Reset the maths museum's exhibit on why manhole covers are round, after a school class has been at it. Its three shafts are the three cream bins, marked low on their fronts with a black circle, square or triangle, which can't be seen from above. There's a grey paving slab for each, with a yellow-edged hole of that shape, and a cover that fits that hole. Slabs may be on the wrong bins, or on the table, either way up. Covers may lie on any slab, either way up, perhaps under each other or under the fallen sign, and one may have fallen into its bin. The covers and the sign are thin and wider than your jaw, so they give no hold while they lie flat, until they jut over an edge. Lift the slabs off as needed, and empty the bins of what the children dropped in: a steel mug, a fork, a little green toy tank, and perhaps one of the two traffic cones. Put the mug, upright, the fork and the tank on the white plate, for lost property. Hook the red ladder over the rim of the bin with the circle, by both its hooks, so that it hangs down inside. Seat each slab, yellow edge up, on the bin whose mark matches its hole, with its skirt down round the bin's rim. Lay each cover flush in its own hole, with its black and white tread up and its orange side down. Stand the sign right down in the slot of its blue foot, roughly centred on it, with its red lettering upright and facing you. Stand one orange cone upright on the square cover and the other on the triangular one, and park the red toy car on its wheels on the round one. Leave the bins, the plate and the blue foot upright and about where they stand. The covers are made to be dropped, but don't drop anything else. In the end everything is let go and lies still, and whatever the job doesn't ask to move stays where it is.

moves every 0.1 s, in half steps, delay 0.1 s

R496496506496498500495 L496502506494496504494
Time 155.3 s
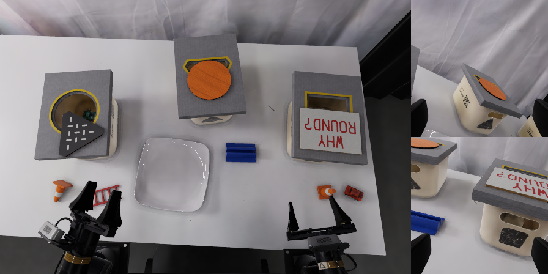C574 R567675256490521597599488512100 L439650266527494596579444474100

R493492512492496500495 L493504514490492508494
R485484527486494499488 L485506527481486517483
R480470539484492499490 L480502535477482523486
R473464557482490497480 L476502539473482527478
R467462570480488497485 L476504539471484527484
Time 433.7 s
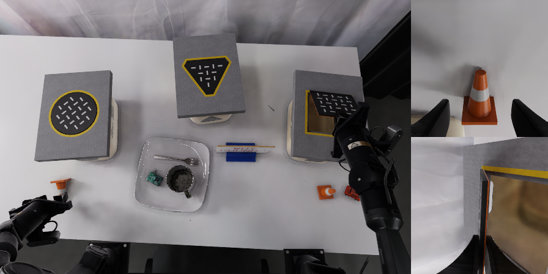C574 R587658314514555582490583446005 L381703263494587548401500487058

R498488494
R502482498506502500496
R502480500508502500496
R502482500508502500496
R502482500508502500496
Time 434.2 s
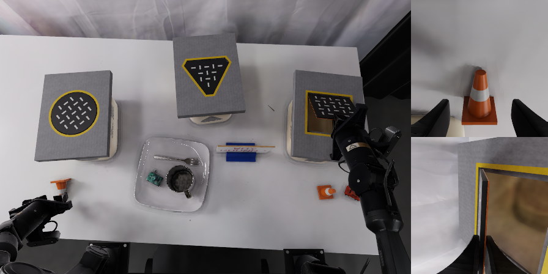C574 R586659313513557581490582444005 L381703263494587548401500487058

R502484502506502500496
R502486502
R504486504
R504488504
R502488504
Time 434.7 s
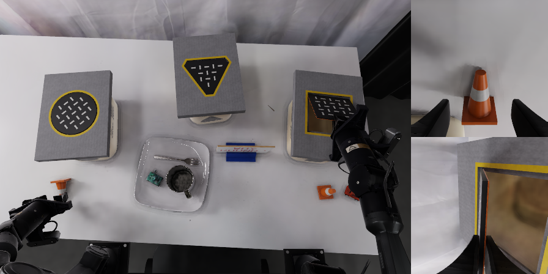C574 R586659312513557581489582444005 L381703263494587548401500487058

R502490504
R502490504
R502490504
R500490504
R500492504
R502492504
R502492502
R500492502
R500494502
R500494502
R502494502
R502494502
R500496502
R500496502
R502498506
R502500508
R502504510
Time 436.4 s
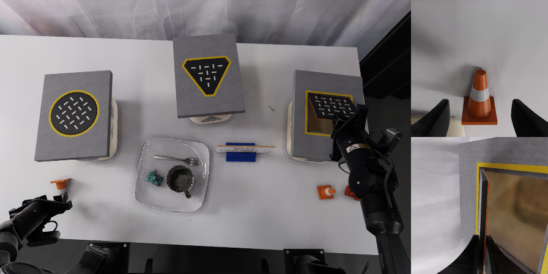C574 R586658313513556582490583445005 L381703263494587548401500487058

R503508512
R502510510
R502510508
R500508506
R500508504
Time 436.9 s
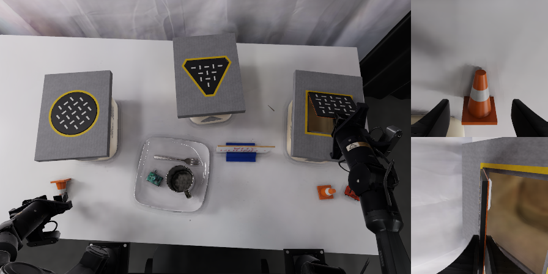C574 R587658314513556582490583445005 L381703263494587548401500487058

R502506504
R502508504
R500506504
R500504502
R500504500
hold
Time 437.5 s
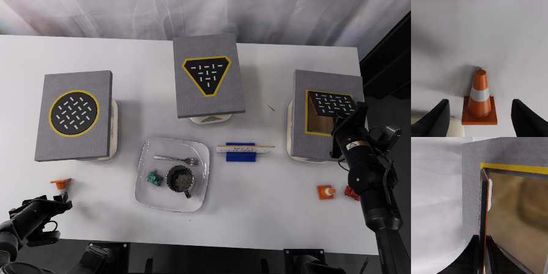C574 R587658314513555582490583445005 L381703263494587548401500487058

R500504500
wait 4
R500506498
R502510498
R502512498496500500514
R502512498492498500505
R502512496486500501515
R502508496482500501510
R504508496480500501519
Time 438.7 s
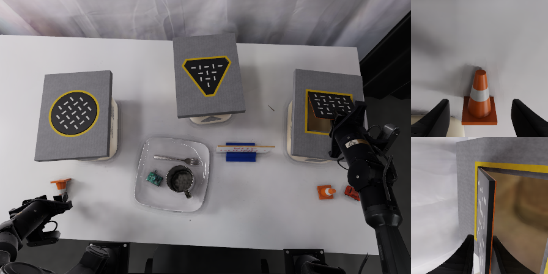C574 R587660315513559580488581442022 L381703263494587548401500487058

R502508496478498499513
R502510496478498499518
R502512496476500501512
R502512498476500501518
R502514498476500501513
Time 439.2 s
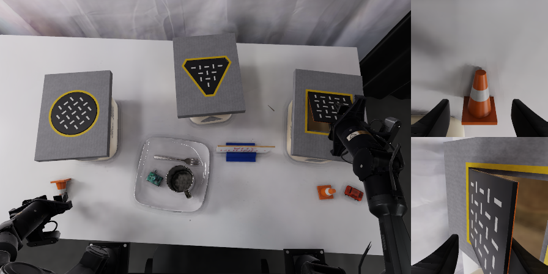C574 R587661316511569571487572432051 L381703263494587548401500487058

R502512498478498501518
R502510496478498501512
R502508496478498499518
R502506494476498499512
R502506494476500501525
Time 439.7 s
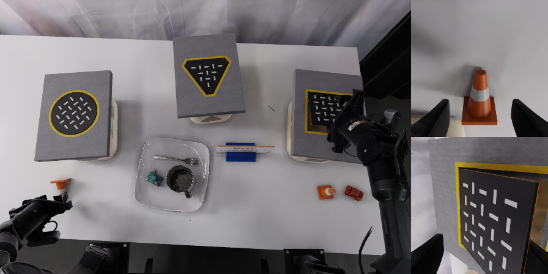C574 R587662318510578561486562423080 L381703263494587548401500487058

R502506496476500501519
R499502482482500501510
R499498472488498499500
R499498470494498498500
R499478472
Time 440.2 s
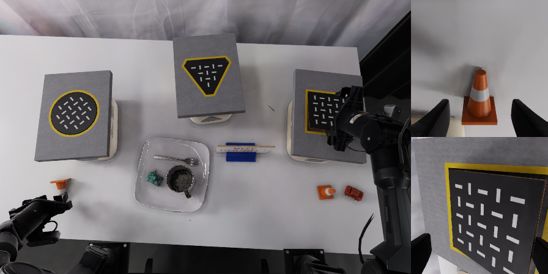C574 R587663317509584554485554417099 L381703263494587548401500487058

R499464472
R499470476
R499480482
R501490486
R501494488
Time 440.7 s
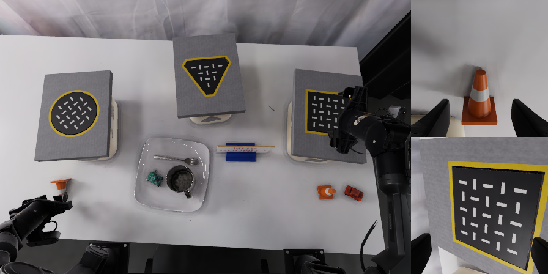C574 R587659315508584554485554417099 L381703263494587548401500487058

R501494488
R501494488
R502494490
R502496494
R502498496
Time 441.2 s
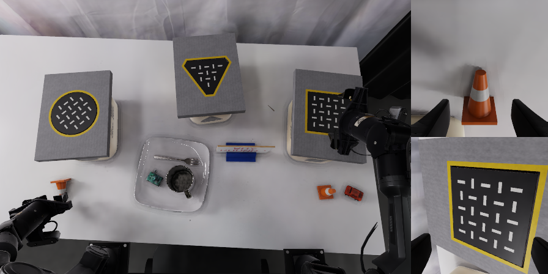C574 R586658314509584553486554417099 L381703263494587548401500487058

hold
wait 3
L498510506
L499518512502502500500
L499524516
L501526518504504500500
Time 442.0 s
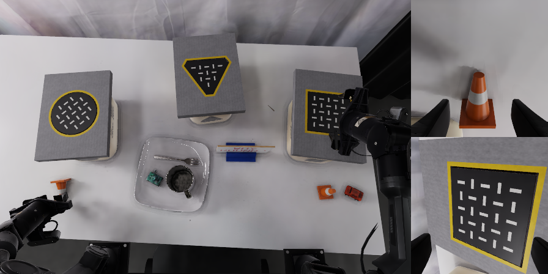C574 R586658313509584553487554417099 L380705264494587549401500487058

L501524516
L501522516
L503516512
L502514510
L502514510
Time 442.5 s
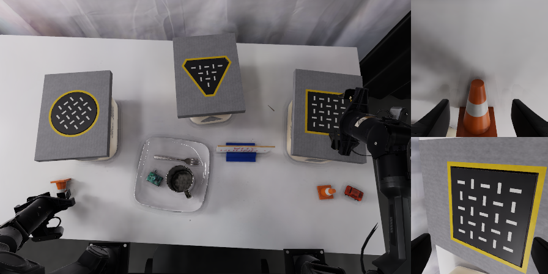C574 R586658313509584553487554417099 L379709266494587549401500487058

L502514510
L502514510
L502516510
L502514510
L502508506
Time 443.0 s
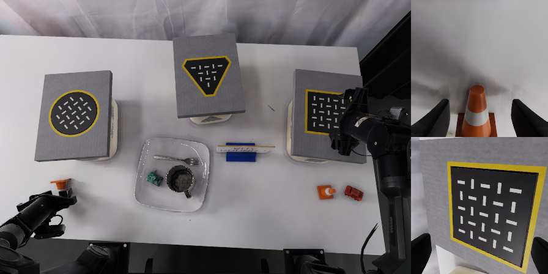C574 R586658313509584553487554417099 L379712267494587549401500487058

L504504504
L504502504
L504502504
L504502502
hold
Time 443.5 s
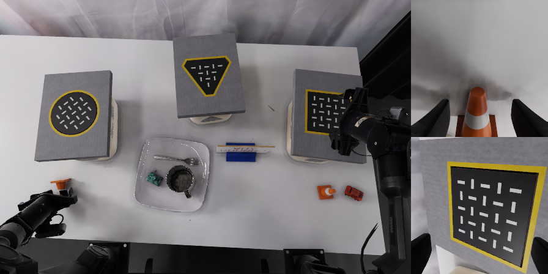C574 R586658313509584553487554417099 L379712268494587549401500487058

hold
hold
L502500502500500500460
L502500500500500500460
L500500500500500500460
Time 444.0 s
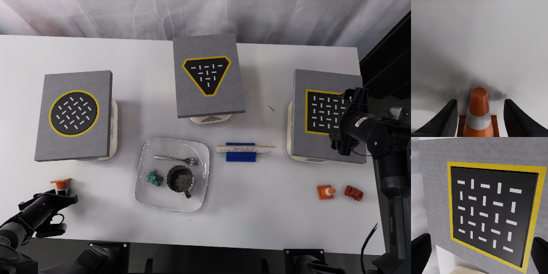C574 R586658313509584553487554417099 L380712268494587549401500488024

L500500500500500500477
L498500500500500500481
L498500500500500500481
L498500500500500500481
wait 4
R521504485494504498495 L500490500
R543506470490506496495 L500480500
R560508455486508495487 L500474500
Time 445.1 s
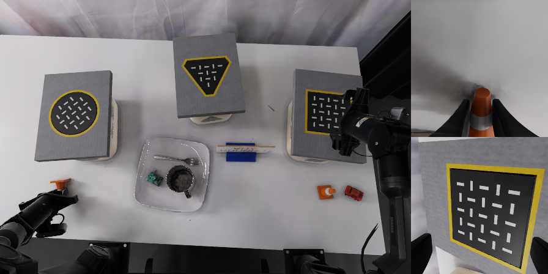C574 R589658312510585551485552416095 L380712267495587549401501487021

R568510447482508495490 L498468502
R567514443482508495495 L496466506
R567516441480506495488 L494460508
R567516441480506495488 L492456508
R567518439480506497494 L490452508
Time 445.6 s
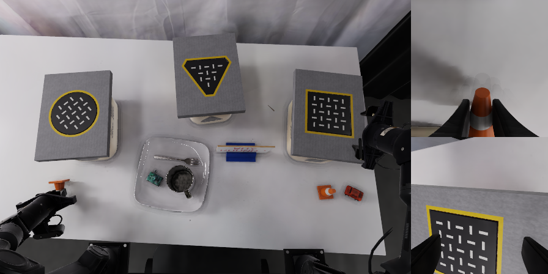C574 R604660301516590540482543412074 L380708267495588548401501488021

R548514456486506499500 L492460508
R542522454484506501488 L479446513506500510490
R542532450482508501488 L465430518509502516490
R547542440478508503494 L453416520511502519490
R534534454484506503500 L465434516509502514490
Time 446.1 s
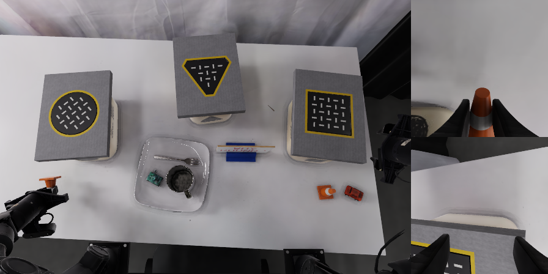C574 R615664291519594530477534409062 L375698269490586551401495489021

R522546459484506507494 L467434518509504518490
R512564459482510509494 L467428524509506522490
R512578451481512513500 L459414530511510527490
R508564464484510511500 L469428526511508521490
R508564468486512511500 L479432527511512521490
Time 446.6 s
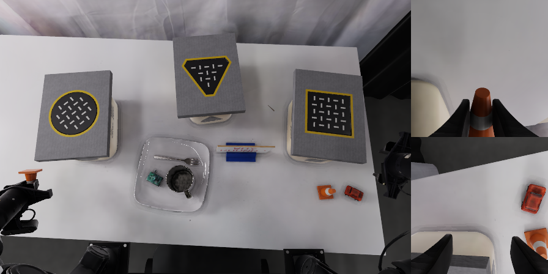C574 R618674282515597517469521407057 L368686273481581555402484491021

R504568468488512511500 L487432531509516524490
R502580462487514513500 L488424539509518528490
R501564472488512511500 L492436532509514524490
R501564472488512511500 L500440534507518524490
R498570468488514511500 L506440538507522528490
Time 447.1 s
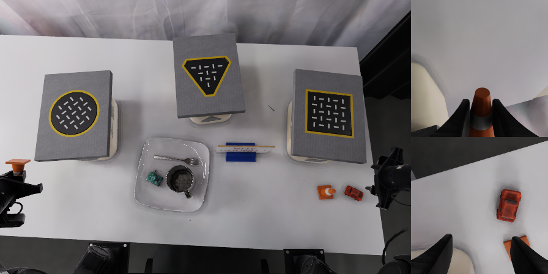C574 R619686275509599508462511408057 L366678278477576560404472498021

R498576462488516511500 L510434544507524530490
R496576462488516511500 L518430551510528534490
R498570464488516511500 L525426557510532538490
R499548478492510506500 L535428560510536542490
R500528490496506504500 L541430562510538542490
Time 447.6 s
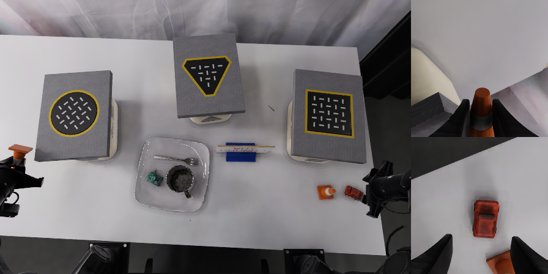C574 R618699267503600499454501411057 L371669288477570567413455518021

R500514498 L547436560510538542490
R500510500 L553438560510538540490
R500510500 L559442557510538540490
R500510500 L561444555510538540490
R498508500 L565448553510538540490
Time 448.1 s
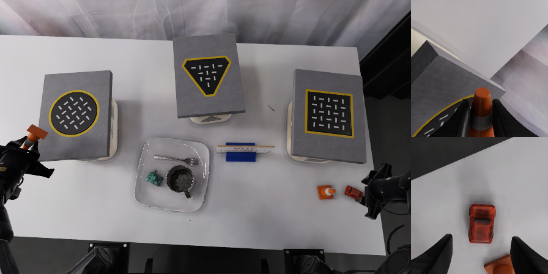C574 R619700267503600499454500411057 L383662299482564575433436539021

R498506500 L567450553512538537490
L569450553512540537490
L571450551512540537490
L573450551514538537490
L573454551514538537490
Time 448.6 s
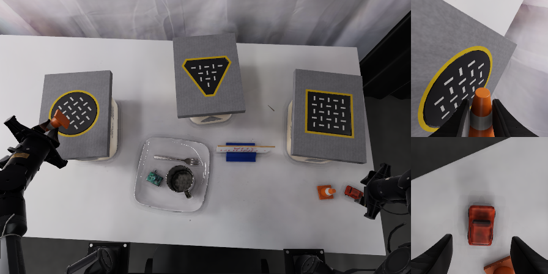C574 R619701267502600499453500412057 L398658309491559580463423552021

L548460536511526527490
L548464538511524525490
L556468541511528527490
L544470534511522523490
L550470536511524525490
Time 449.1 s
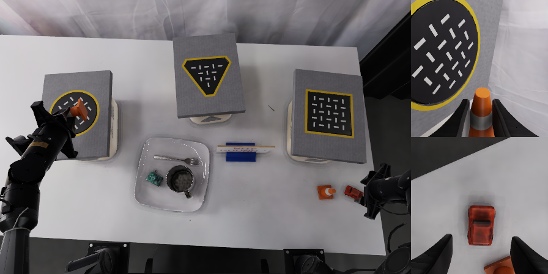C574 R619701267502600499453500412057 L410655316499555584488417554021

L558468539513526527490
L548470534511522523490
L552470536511524525490
L560470539513526527490
L550470532513522523490
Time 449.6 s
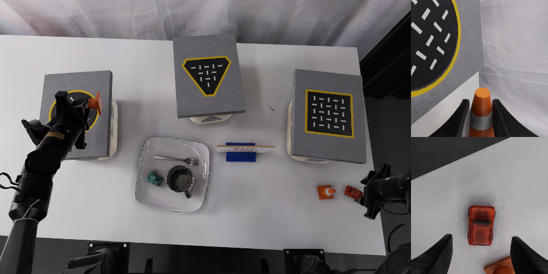C574 R619701267502600499453500412057 L421654323506552585510415551021

L554470533513524527490
L560470537515526529490
L550470532513520523490
L554472531515522527490
L562470537515524527490
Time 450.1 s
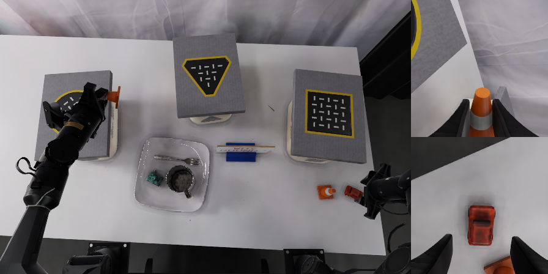C574 R619701267502600499453500412057 L432653328513550586532416544021

L549472530515522525490
L556472531515522527490
L562470535518524531490
L551470530517518523490
L555472529517522525490
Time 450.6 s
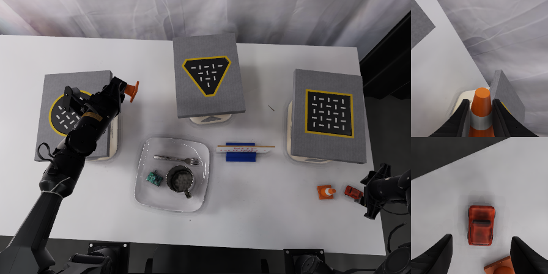C574 R619701267502600499453500412057 L445653334519548585553422532021

L564470533519524529490
L551470528517518523490
L557470529519520525490
L564472533521522529490
L553472527519518523490
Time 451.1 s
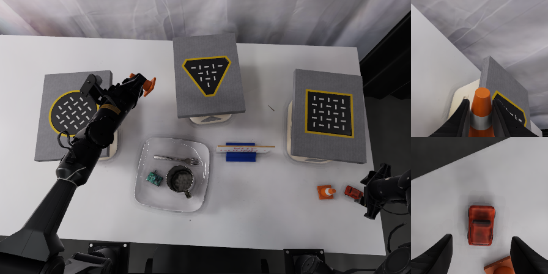C574 R619701267502600499453500412057 L456653339525546585570430517021

L559472527521520527490
L566472531523522529490
L551470526521518523490
L557470527523520525490
L566470531527522529490
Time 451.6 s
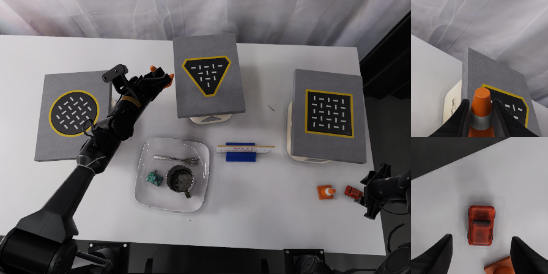C574 R619701267502600499453500412057 L468653344530544585582442501021

L553470523523516523490
L557472523525518525490
L565472527527520529490
L578472534534522534490
L584474532536524536490
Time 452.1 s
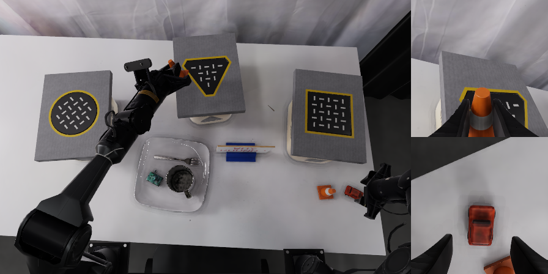C574 R619701267502600499453500412057 L481655350534540585590461482021

L584478532536522536490
L580478530536520536490
L555474521529514525490
L545478516525510519490
L539482516523508513490
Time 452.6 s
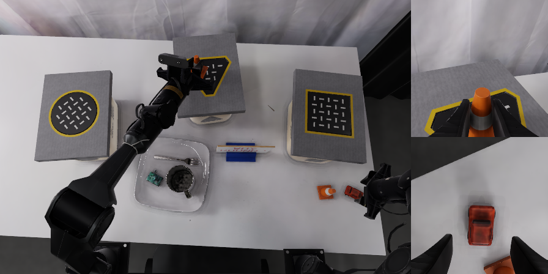C574 R619701267502600499453500412057 L495658354539535585592486464021

L539482516525508513490
L535480512523508513490
L524480507518504505490
L514480505514502501490
L510480504512500497490
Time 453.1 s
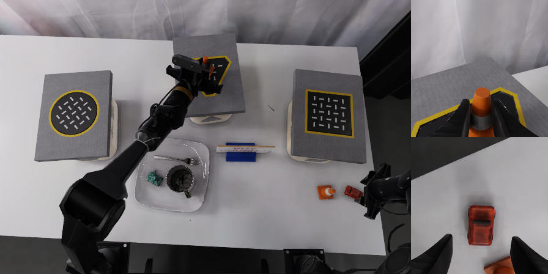C574 R619701267502600499453500412057 L500662356540532586591498459021

L508482504510500498490
L508486502510500498490
L508488502508502498490
L508488500508502498490
L506484498508500498490
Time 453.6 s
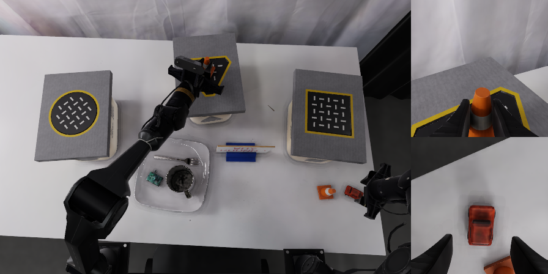C574 R619701267502600499453500412057 L501664357540531586591500458021

L504480498508500496490
L504480498506500498490
L504480498506500496490
L504480500
L504480498
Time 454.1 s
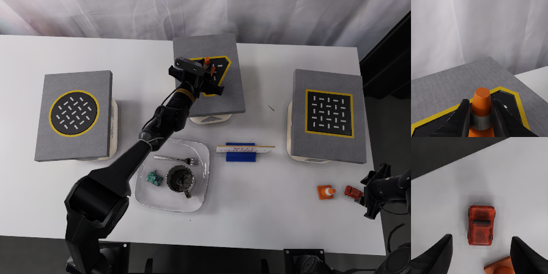C574 R619701267502600499453500412057 L501664357540529587591500458021

L504482498
L502484498
L502486500
L500490500
L500490500
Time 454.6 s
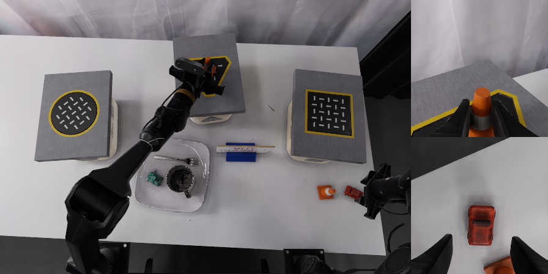C574 R619701267502600499453500412057 L501663357540528587591500458021

L500490500
L500490500
L500494500
L500496500
hold
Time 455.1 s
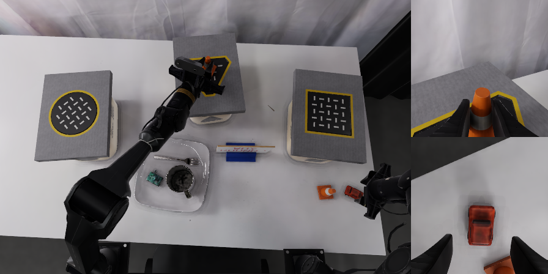C574 R619701267502600499453500412057 L501662357540527587591500458021

hold
L500504500
L498510498
L498516498
L498520498
L498518498
L498516498
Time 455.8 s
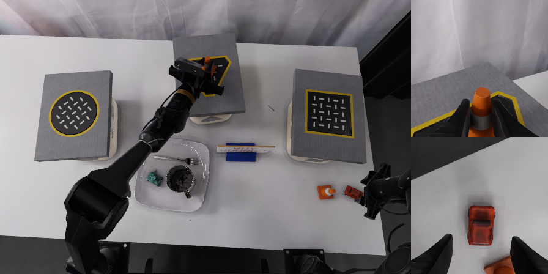C574 R619701267502600499453500412057 L501662357541526588591500458021

L498516500
L498514500
L498514500
L498514500
L498512500
L498510500
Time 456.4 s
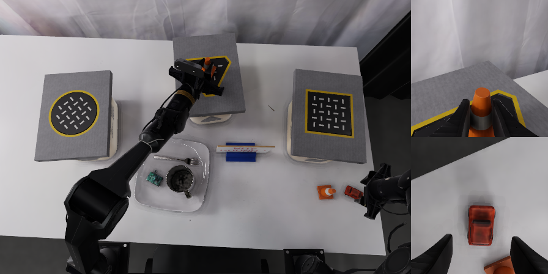C574 R619701267502600499453500412057 L501663357541526588591499458021

L498508502
L500508502
L498506502
hold
hold
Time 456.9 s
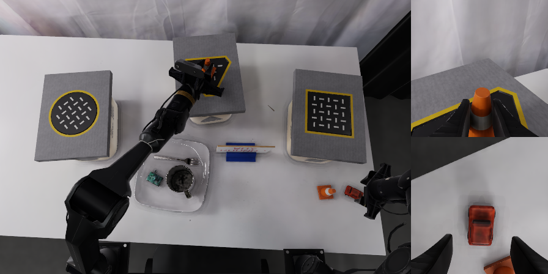C574 R619701267502600499453500412057 L501664357541527587591500458021

L500500500500500500528
L500500500498500500528
L500500500498500500522
hold
hold
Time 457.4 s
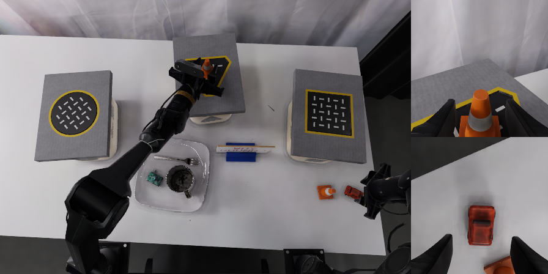C574 R619701267502600499453500412057 L501664357541527587591500458047

hold
hold
hold
hold
hold
hold
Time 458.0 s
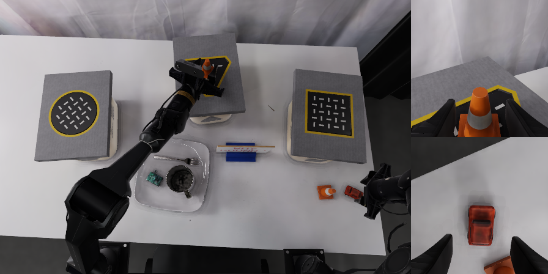C574 R618701267502600499453500412057 L501664356541528587591500458047

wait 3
R498518502
R498532504500502500500
R498532504
R500530504
R500528502
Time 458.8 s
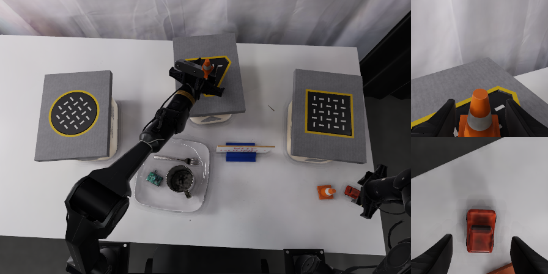C574 R618705267502600498452500412057 L501664356541528587591499458047

R500526502
R500518502
R500514502
R500514502
R500516502
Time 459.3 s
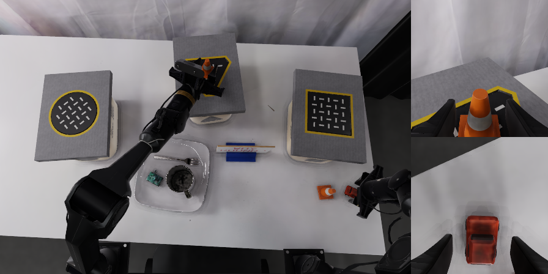C574 R618709267502600498452500412057 L501664356541528587591499458047

R500518502
R500516500
R500510500
R500504500
hold
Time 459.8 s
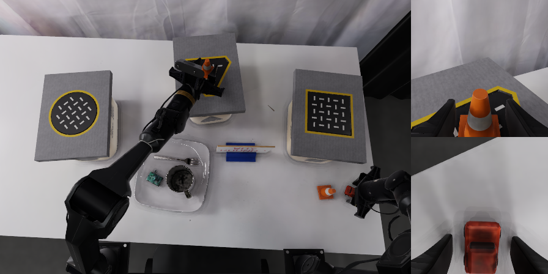C574 R618712267502600498452500412057 L501664356541528587591499458047

hold
R500502500500500500460
R500502500500500500460
R500500500500500500460
R500500500500500500472
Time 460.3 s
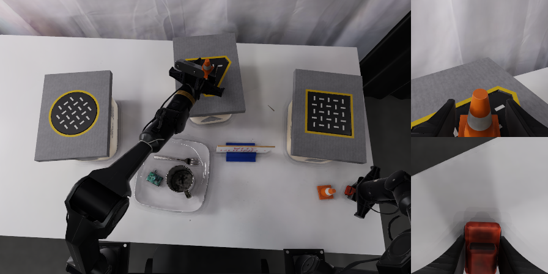C574 R618712267502600499452500412029 L501664356541528587591499458047

R500500500500500500472
R500500500500500500472
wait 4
R500478498 L489496481
R500458494 L480490461
R490432490 L473488441
R479414489502498498490 L471484435500500500500
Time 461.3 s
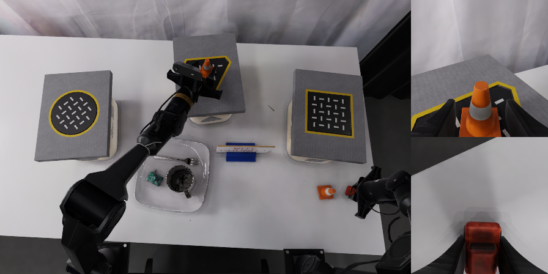C574 R618708266502600499452500412029 L498663352540529587591499458047

R480422493 L479486443
R468428496504494498490 L489492434492508504500
R456428496506492498490 L492498422484512509500
R450428496506490498490 L496504416479514511500
R438438497504486498490 L500512408475516513506
